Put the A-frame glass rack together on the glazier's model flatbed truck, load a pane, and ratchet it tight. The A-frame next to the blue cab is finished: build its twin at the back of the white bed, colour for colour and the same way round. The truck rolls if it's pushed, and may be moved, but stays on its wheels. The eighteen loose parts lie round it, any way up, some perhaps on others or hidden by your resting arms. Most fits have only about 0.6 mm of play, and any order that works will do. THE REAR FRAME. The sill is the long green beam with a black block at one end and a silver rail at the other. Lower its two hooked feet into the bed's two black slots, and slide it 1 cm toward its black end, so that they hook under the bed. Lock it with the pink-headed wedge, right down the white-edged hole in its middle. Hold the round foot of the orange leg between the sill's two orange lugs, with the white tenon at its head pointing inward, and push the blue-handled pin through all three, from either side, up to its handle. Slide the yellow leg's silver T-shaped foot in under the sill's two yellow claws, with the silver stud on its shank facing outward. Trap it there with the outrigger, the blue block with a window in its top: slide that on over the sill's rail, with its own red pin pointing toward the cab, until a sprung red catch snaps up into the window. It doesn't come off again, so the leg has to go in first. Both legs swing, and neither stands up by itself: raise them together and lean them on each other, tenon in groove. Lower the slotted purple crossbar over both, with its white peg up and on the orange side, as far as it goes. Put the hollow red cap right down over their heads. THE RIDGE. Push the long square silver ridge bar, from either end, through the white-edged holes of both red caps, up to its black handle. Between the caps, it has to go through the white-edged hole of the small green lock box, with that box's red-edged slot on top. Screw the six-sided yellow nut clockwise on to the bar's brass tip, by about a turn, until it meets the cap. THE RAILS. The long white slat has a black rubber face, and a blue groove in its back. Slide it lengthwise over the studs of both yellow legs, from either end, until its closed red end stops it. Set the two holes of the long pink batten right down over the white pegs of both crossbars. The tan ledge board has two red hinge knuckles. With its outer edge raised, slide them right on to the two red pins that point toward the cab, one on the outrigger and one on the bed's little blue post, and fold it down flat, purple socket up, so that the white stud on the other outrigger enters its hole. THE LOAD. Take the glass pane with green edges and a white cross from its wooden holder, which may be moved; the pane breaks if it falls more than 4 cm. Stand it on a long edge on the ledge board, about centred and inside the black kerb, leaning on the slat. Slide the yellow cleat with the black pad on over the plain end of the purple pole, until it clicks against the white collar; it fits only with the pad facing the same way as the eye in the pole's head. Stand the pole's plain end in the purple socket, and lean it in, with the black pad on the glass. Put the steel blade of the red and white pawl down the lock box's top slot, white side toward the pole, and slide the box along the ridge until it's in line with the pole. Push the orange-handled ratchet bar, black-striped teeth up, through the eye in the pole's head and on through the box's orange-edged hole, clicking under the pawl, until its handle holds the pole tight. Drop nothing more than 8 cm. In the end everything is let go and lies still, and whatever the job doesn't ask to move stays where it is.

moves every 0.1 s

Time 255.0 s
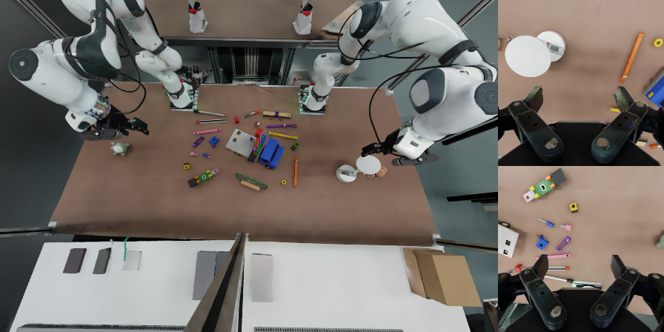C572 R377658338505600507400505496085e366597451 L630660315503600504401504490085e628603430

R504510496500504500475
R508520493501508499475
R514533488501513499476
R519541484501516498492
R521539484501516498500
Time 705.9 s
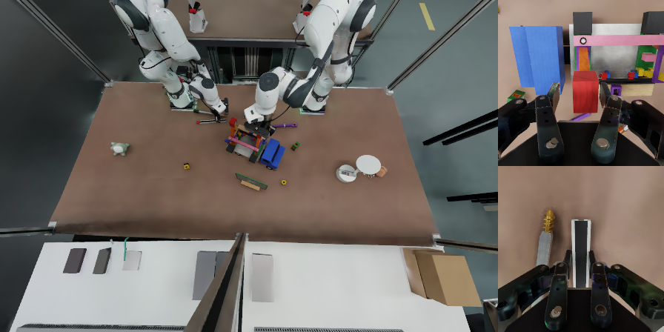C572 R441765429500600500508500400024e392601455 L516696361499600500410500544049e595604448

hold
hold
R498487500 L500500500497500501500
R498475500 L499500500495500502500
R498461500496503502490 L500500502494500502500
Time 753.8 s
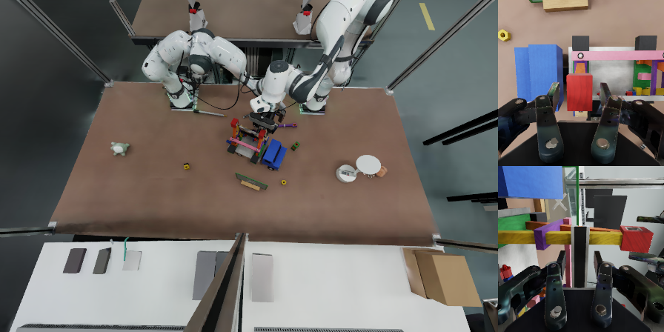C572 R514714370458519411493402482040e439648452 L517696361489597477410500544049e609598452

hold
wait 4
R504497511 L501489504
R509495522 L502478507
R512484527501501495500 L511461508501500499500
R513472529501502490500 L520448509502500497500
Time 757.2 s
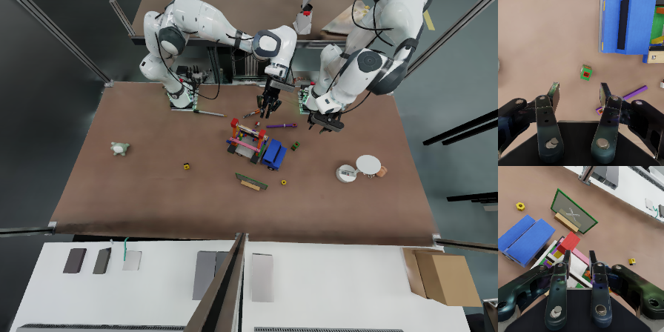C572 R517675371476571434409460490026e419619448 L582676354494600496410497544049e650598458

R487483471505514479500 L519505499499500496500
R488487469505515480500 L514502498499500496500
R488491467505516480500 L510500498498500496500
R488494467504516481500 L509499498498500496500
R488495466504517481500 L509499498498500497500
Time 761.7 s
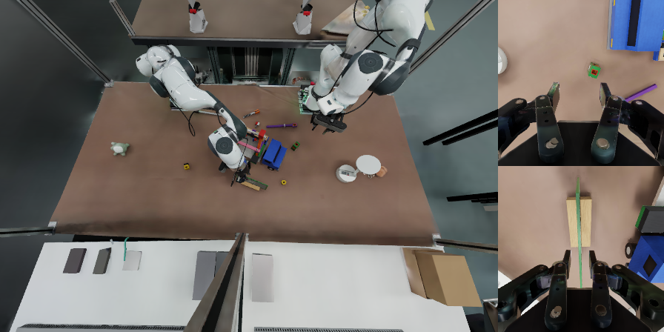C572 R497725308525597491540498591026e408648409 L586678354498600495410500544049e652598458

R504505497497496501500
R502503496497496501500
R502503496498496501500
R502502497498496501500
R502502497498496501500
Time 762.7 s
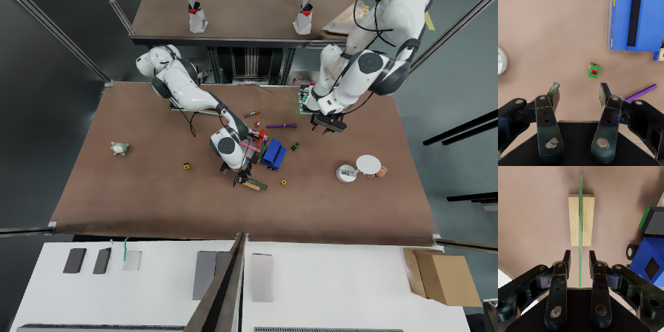C572 R499726307524596490537500593026e410650409 L586678354498600495410500544049e652598458

hold
hold
R499500502
R499500502
R499500502
R499500502
R499500502
R499500502
R499500502
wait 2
R500505500
R502510499
R503513499
R504514498
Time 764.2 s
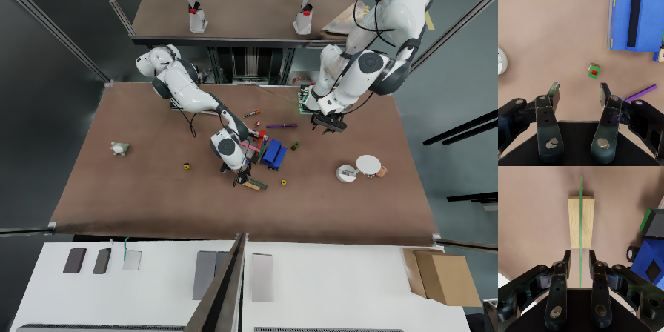C572 R498728307524597491537500593026e410651409 L586677354497600495410500544049e652598458

R505513497
R506509495
R507507495
R507506495
R508506495
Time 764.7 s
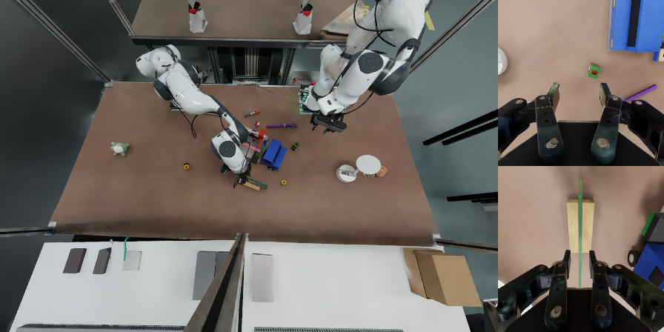C572 R498732307523597492537499593026e410653408 L586677354498600495410500544049e652598458

R508506495
R508505495
R508503495
R507501495
R507500495
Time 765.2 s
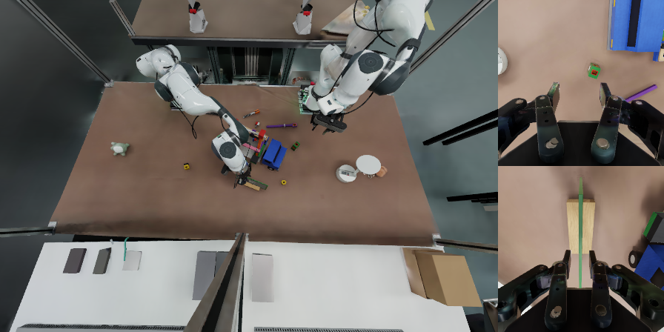C572 R499733307523597492538499593026e411655408 L586677354498600495410500544049e652598458

R506500496
R506501496
R506501497
R505501497
R503501498
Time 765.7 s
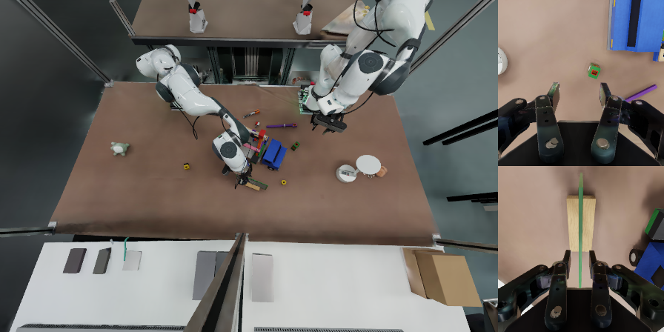C572 R500733306524597491537500593026e411656408 L586677354498600495410500544049e652598458

R501500498
hold
hold
hold
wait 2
R499500500500500501474
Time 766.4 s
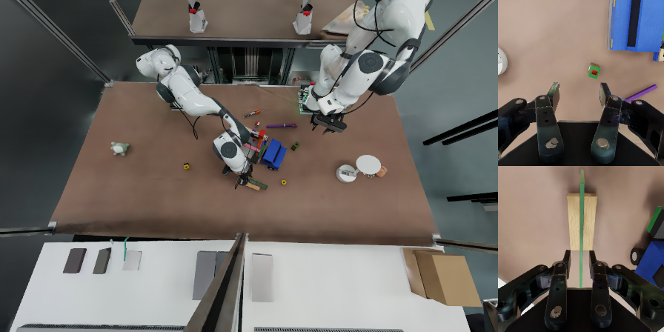C572 R501733306525596490537500593025e411657408 L586677354498600495410500544049e652598458

R499500500500500501474
R499500500500500501476
R498500501500500501491
R498500501
hold
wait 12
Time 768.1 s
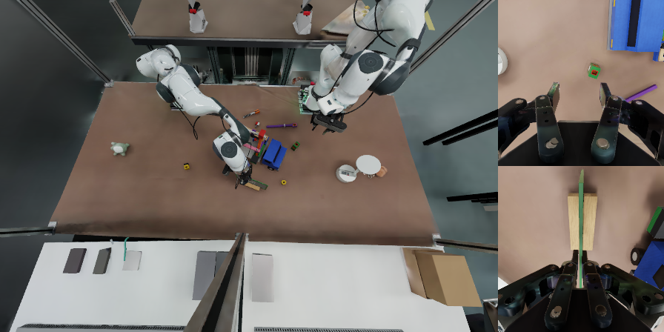C572 R500733306524597490537501593005e411657408 L586677354498600495410500544049e652598458

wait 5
R499489501
R499478500
R500467500
R503458498
R500445503
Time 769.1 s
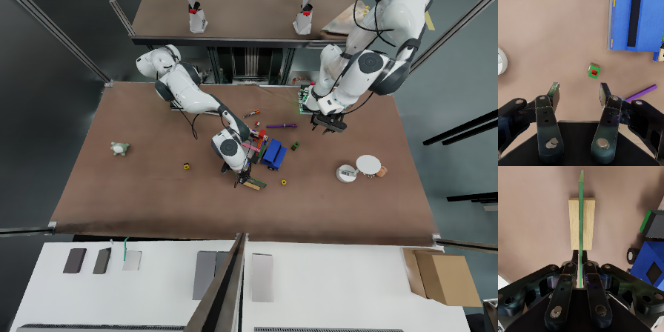C572 R499727307522597491537500593005e411653409 L586677354498600495410500544049e652598458

R496437507499501497496
R492432513
R487431519
R484432523
R484433525e484443527
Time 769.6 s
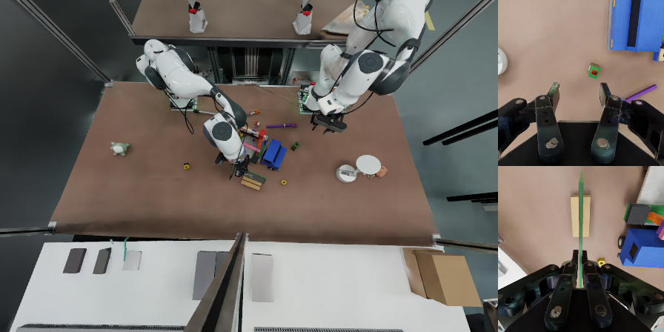C572 R495703310522597490538501593005e407639413 L586677354498600495410500544049e652598458

R484435525e485449528
R487435525501499497496
R490436525500499496496
R492436525500498496496
R493436525501498495496
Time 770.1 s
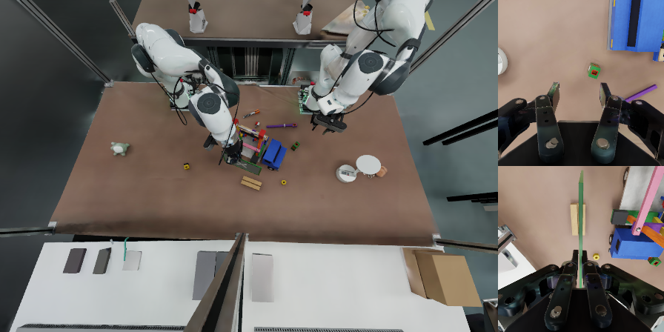C572 R487680318519598489539502592005e402624421 L586677354498600495410500544049e652598458

R493436524501498495496
R494435523501499495496
R495434522500499494496
R497433521500499494496
R498432520500499494496
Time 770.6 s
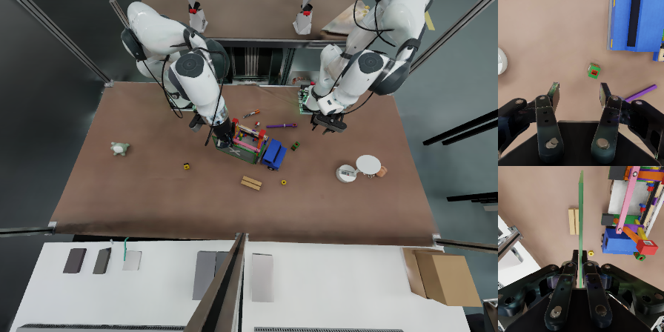C572 R480657327518598490539502592005e397616427 L586677354497600495410500544049e652598458

R504450514500499494496
R510469506500498494496
R515485500500498494496
R517494498500498494496
R517495497500498494496
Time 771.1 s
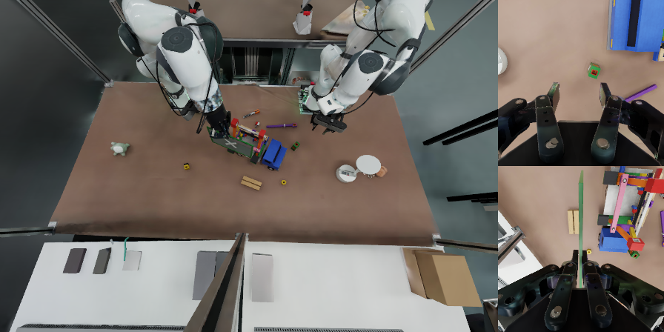C572 R477648330519598490539502592005e396614429 L586677354497600495410500544049e652598458

R517495497500498494496
R516495495499498494496
R513495494499498496496
R509497494499498497496
R505498496
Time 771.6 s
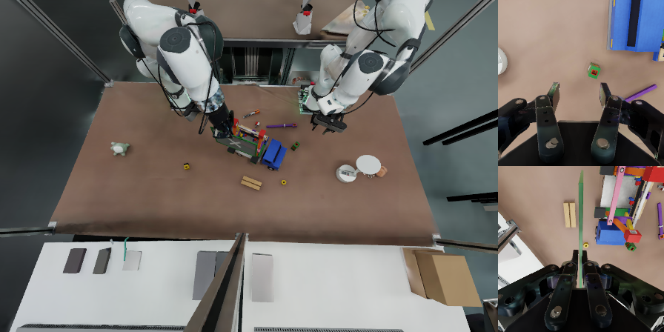C572 R481647330523597491539500592005e397615428 L586677354497600495410500544049e652598458

R502500497
hold
hold
R498499501
R498499501
